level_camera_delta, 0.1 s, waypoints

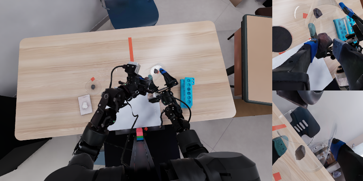R 90 604 196, -42 -17 89, 60 -79 13, 67. L 41 566 152, 60 65 47, 80 -49 -35, 23. Camera 752, 0 98 19, 100 0 0

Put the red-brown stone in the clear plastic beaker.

R500500500500499499494 L525518523500499498493
